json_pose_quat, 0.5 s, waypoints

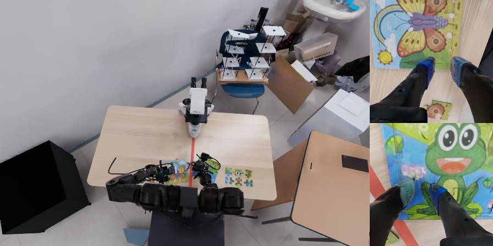R 241 -62 19, 20 -8 -98, -33 -94 1, 21. L 167 134 74, 9 -41 -91, -97 -23 1, 19. Camera -101 25 1319, 46 3 -89, 7 -100 1
{"right": {"position": [0.241, -0.062, 0.019], "rotation": [0.025, 0.980, -0.165, 0.106], "gripper": 0.021}, "left": {"position": [0.167, 0.134, 0.074], "rotation": [0.135, 0.766, -0.607, 0.165], "gripper": 0.019}}

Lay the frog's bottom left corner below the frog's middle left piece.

{"right": {"position": [0.241, -0.055, 0.020], "rotation": [0.017, 0.981, -0.163, 0.105]}, "left": {"position": [0.167, 0.135, 0.074], "rotation": [0.136, 0.764, -0.609, 0.166], "gripper": 0.020}}
